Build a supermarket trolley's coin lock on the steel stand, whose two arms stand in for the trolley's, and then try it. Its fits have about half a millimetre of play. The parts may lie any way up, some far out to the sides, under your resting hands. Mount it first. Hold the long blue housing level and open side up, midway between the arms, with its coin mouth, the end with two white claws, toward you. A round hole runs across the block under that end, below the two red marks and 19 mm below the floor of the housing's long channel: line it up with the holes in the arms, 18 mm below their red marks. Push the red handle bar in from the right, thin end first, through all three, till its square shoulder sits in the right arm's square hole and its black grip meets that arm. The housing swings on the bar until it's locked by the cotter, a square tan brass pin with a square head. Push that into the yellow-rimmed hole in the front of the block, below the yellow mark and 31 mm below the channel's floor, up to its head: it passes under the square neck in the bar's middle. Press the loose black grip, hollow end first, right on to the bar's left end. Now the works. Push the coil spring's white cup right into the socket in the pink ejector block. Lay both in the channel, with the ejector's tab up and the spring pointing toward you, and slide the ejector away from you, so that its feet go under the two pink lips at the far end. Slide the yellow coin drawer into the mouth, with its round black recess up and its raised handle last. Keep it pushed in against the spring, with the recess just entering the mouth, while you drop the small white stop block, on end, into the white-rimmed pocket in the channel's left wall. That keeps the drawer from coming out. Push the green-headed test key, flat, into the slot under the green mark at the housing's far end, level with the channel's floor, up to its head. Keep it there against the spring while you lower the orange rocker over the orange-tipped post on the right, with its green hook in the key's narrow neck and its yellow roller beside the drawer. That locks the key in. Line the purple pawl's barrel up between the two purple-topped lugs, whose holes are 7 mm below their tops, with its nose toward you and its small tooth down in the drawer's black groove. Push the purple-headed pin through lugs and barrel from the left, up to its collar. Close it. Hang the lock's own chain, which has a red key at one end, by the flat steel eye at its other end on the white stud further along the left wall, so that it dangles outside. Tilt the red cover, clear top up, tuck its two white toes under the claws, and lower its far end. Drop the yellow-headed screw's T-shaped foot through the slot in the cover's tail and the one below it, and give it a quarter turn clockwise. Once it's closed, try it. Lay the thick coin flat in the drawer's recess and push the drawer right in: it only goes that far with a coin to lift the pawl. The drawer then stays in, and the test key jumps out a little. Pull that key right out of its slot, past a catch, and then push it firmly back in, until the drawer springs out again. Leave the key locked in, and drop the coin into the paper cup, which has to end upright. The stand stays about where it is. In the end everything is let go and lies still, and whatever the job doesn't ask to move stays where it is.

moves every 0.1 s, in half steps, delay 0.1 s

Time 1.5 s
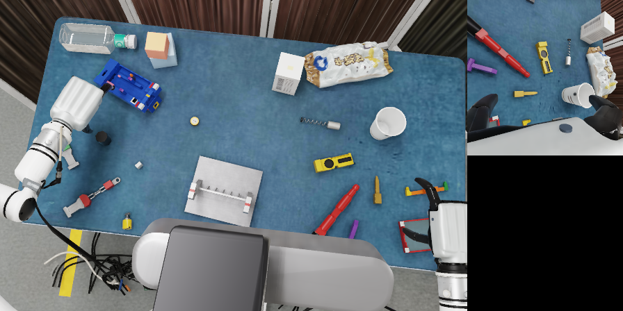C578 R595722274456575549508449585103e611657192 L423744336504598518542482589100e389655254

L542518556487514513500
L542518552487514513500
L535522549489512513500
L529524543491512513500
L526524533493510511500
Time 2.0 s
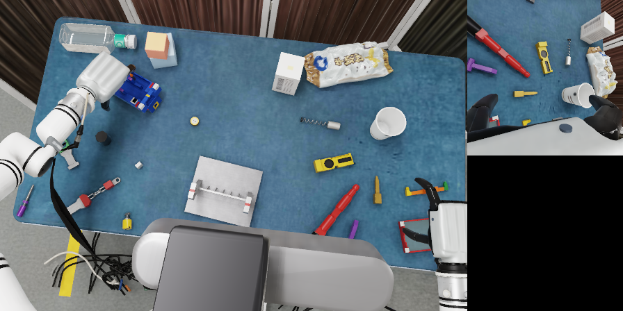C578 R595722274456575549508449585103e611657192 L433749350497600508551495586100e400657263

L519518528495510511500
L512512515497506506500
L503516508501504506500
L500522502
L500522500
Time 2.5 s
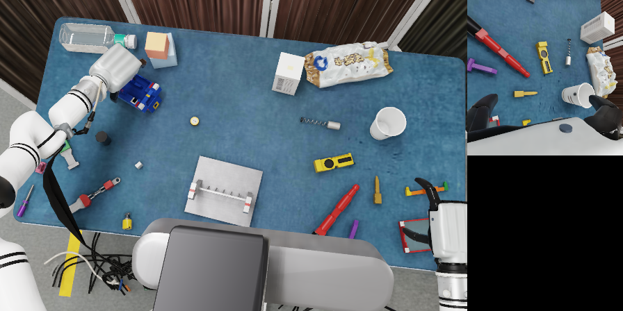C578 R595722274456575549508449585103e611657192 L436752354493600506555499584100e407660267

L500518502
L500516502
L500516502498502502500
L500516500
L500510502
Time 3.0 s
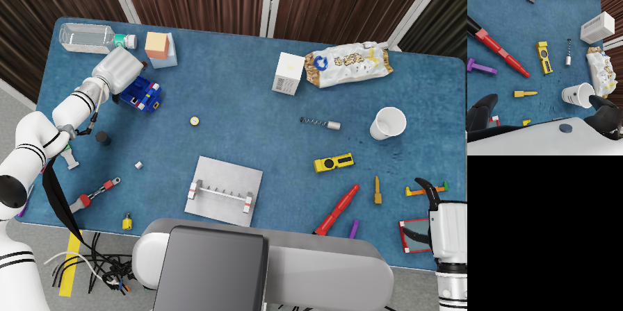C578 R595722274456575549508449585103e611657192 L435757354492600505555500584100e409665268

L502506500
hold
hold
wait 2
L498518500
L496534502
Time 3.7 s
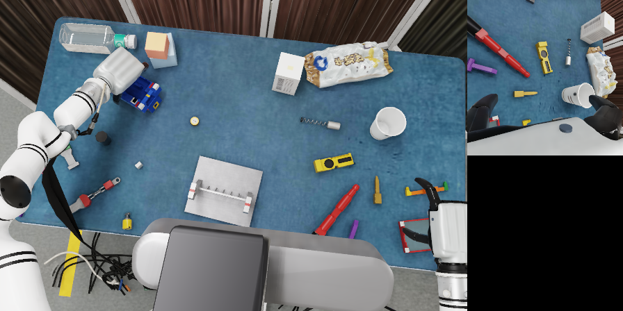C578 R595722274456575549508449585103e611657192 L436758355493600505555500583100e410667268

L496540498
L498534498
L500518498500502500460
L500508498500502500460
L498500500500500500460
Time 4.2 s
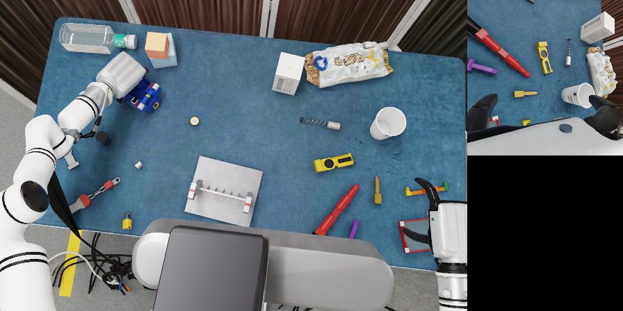C578 R595722274456575549508449585103e611657192 L435765355493600505556500583077e413674267

L498500500500500500460
L500500500500500500460
L500480500
L500460500
L499434506
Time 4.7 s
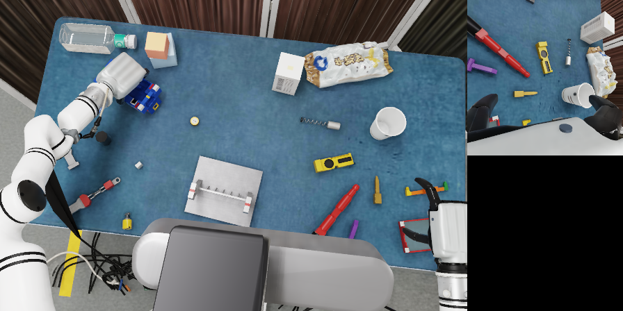C578 R595722274456575549508449585103e611657192 L435762354492600504556501583077e412671268

L497420508
L499448506
L499478506
hold
hold
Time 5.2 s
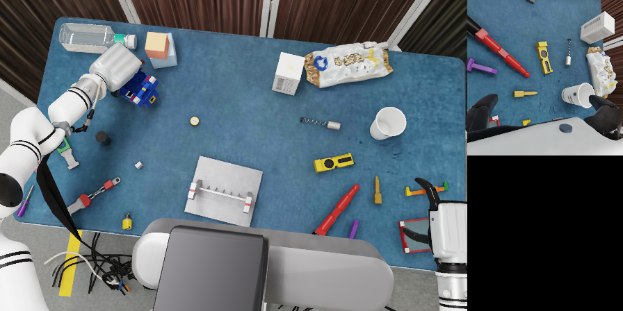C578 R595722274456575549508449585103e611658192 L435753355492600505556500583077e409661268

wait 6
R485512492501496488500
R470524483501492476500
R455534475501490472500
R451536473501490468500
R447536472501488468491
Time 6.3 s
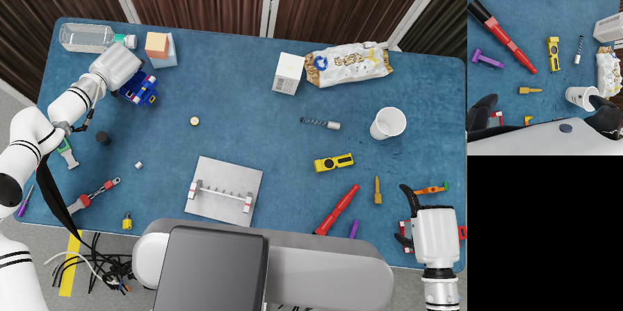C578 R588728270472583547490448585103e611662191 L435752355493600505556500583077e409661268

R447536472503488468491
R449538471502488466488
R449538471500488466491
R449538471500488466488
R447540472501488468491
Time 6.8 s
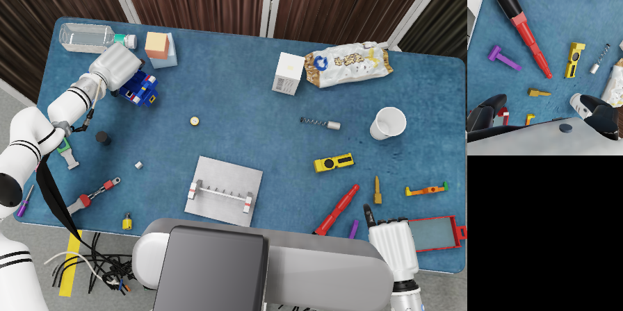C578 R575737263497588548463455581082e609671188 L435752355493600505556500583077e409661268

R447540472501488468488
R447540472500488466491
R447540472498488466488
R447540472499488468492
R447540472501488468489
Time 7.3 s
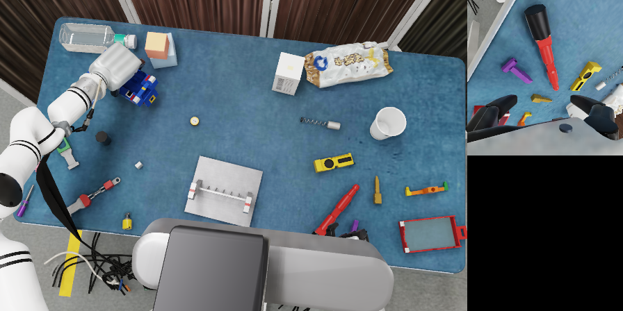C578 R562747257521584550441470575059e605680185 L435752355493600505556500583077e409661268

R446540470500488466491
R446542470500488466495
R449540471500488466500
R468526481498494482500
R472524485499496486500
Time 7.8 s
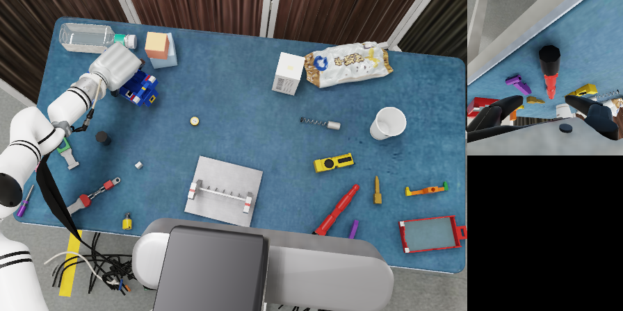C578 R551756251539575554428488569049e600689180 L435752355493600505556500583077e409661268

R474526487502494478500
R470528485500492480500
R483516492499496490500
R496514500
R507516507500500498500
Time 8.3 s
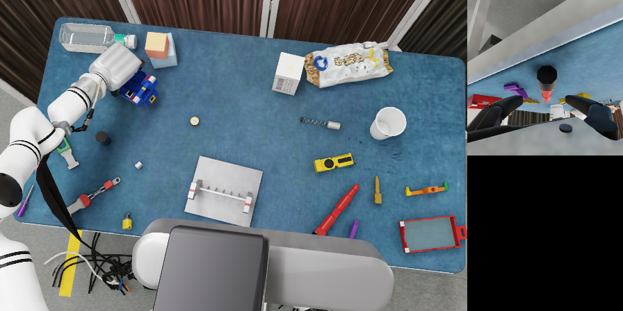C578 R546761248546569556425498566049e596694178 L435752355493600505556500583078e409661268

R507516511
R505512510500498498500
R505512510
R505512510500500496500
R505512508
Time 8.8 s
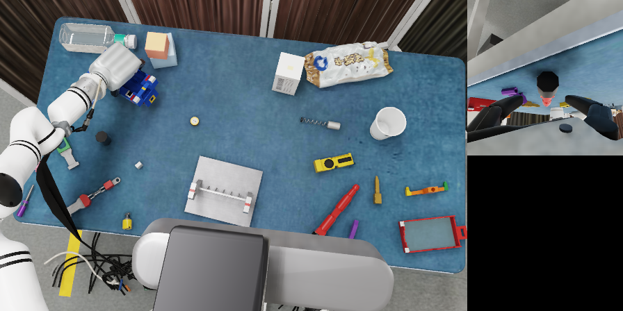C578 R548764250547568556424499565049e596695180 L435752355493600505556500583078e409661268

R503510506
R500506504
hold
hold
hold
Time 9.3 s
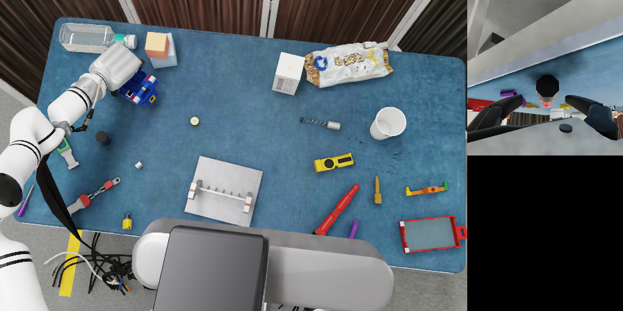C578 R548766251548568556424500565049e595696181 L435752355493600505556500583078e409661268

hold
R507512511
R514524523
R516522522
R514518517502498500500
R507510509502498500460
R502500504502500498460
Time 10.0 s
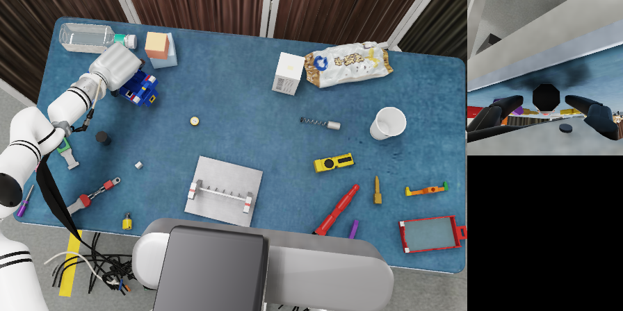C578 R551771255547568556424500565028e595698184 L435752355493600505556500583078e409661268

R500498500502500500477
R500498500500500500476
R500498500500500500476
R500478500
R502460500
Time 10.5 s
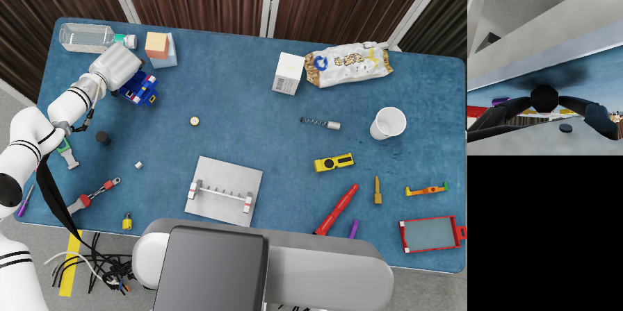C578 R551770255547568556424500565028e595698184 L435752355493600505556500583078e409661268

R502440500
R502430498
R500456500
R500486500
hold
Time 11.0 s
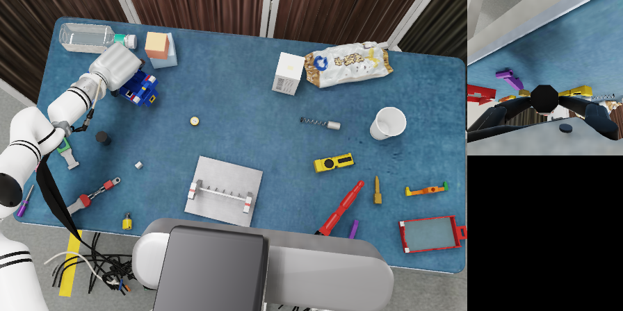C578 R551758255547568557424499564028e601690183 L435752355493600505556500583078e409660268

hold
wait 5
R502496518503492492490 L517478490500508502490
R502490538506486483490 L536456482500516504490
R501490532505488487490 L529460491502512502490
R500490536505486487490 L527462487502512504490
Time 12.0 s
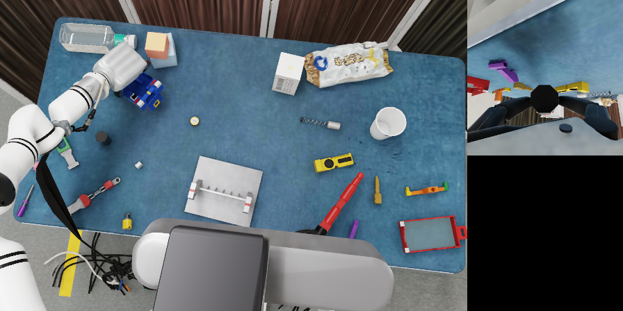C578 R552757260549562561420504560028e602688187 L440746353492599507562499579035e409654268

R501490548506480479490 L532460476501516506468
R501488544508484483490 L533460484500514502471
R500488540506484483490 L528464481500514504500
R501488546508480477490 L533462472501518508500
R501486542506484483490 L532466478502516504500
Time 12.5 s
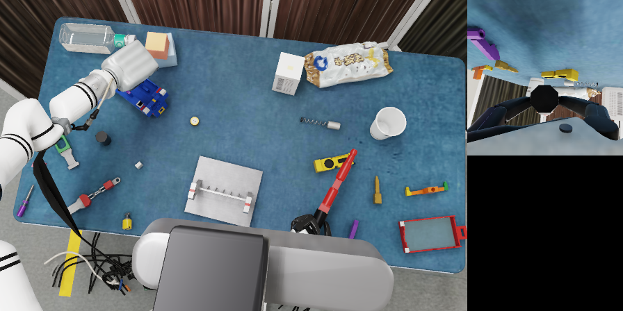C578 R552754271548550572413515547028e605684196 L449735348490599509572501569000e410644267

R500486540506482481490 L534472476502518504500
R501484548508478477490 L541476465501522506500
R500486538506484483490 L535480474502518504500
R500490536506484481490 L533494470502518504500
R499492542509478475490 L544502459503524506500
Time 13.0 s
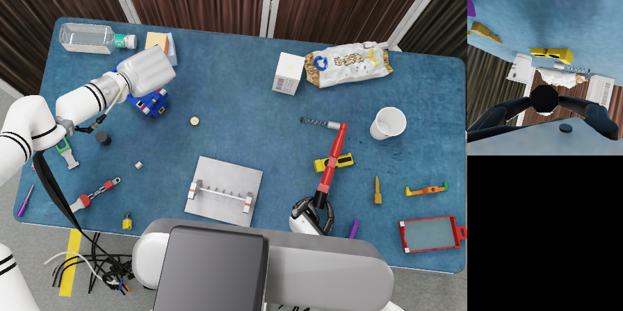C578 R552751280544539581410526536028e607678205 L458729342489599513581502558000e411637266

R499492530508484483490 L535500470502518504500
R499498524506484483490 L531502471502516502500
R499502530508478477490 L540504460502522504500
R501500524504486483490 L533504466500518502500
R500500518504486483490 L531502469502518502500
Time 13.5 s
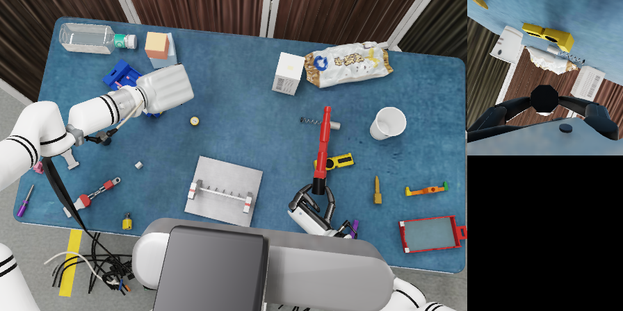C578 R552750288535526590412541523028e606673214 L469729332490598518591502541000e412636266

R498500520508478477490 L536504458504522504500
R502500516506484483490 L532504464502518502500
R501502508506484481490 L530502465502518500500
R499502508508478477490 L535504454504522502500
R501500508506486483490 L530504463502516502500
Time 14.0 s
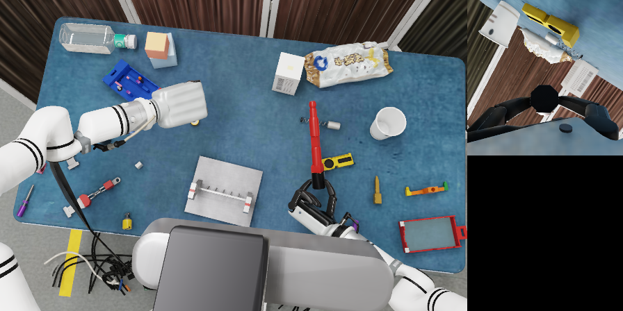C578 R552750291523514596418556511028e605669220 L477729323492597523597502524000e413635266

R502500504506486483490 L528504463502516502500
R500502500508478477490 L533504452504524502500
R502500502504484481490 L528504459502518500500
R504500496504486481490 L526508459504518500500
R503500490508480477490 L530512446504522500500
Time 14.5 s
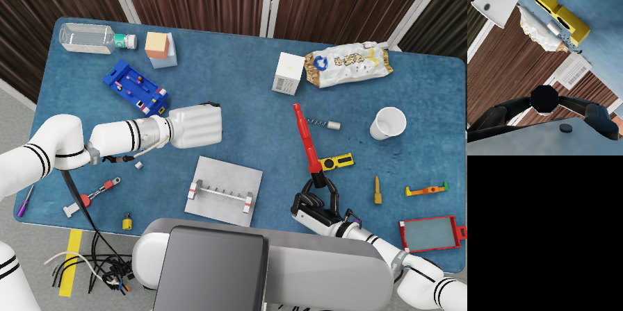C578 R552750291511506599427568504028e604664223 L485729314496596529600502509000e414634266

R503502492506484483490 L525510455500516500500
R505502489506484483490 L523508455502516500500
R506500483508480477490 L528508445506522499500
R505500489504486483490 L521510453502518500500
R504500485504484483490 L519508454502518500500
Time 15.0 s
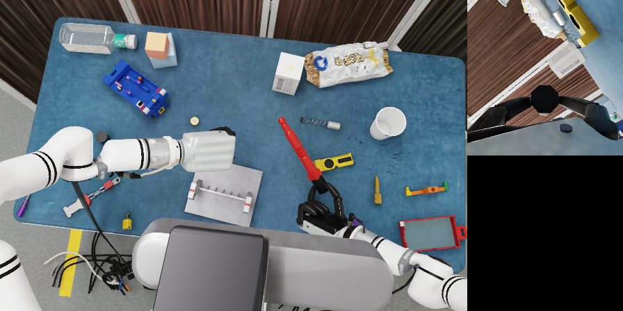C578 R554750288496500600439579498028e604660224 L492730302502595532600501492000e415636267

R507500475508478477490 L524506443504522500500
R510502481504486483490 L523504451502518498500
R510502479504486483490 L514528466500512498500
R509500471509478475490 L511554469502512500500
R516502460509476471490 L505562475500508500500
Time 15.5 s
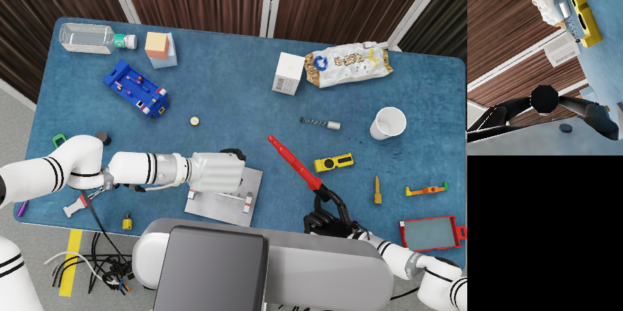C578 R556750282478495597456590495028e605654223 L497735292508593535597500477000e415639268

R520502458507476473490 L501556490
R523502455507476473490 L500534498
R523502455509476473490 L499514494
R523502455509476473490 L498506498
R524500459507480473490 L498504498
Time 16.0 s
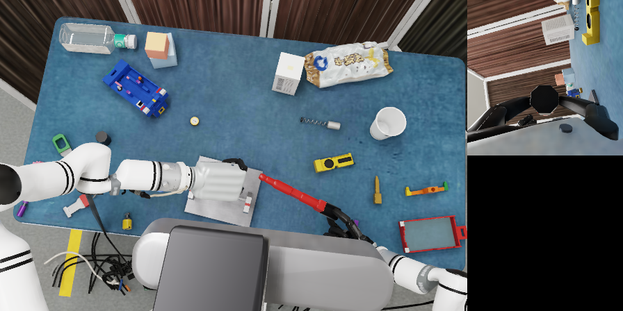C578 R561750270454495589481598496028e606647219 L497741291509594534597499476000e416646270

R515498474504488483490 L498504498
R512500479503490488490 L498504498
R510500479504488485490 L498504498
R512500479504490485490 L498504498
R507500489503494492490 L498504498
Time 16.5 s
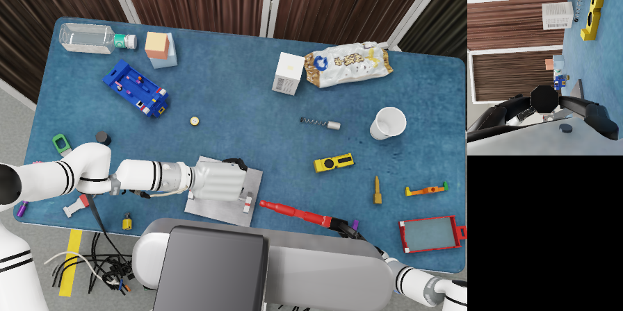C578 R564750264444499583495600498028e606643216 L497742291509594534597499476000e416646270

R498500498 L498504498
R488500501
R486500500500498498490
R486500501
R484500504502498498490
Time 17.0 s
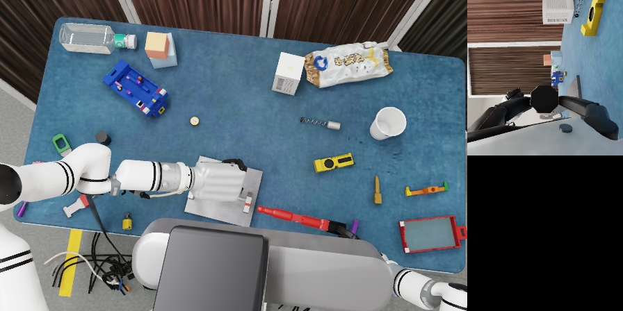C578 R562750263442500581499600499028e607643214 L497742291509594534597500476000e416646270

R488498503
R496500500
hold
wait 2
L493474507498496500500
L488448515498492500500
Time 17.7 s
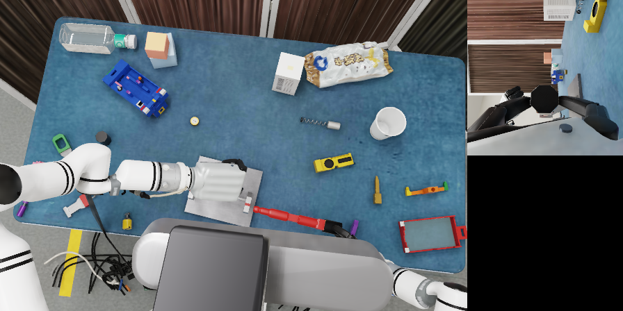C578 R560749263441500581499600500028e607643214 L497741291508594533597500477000e415646270

L472462539498482498500
L457492551496474498500
L455508549496474498500
L457508549496476498517
L455510553494474497517
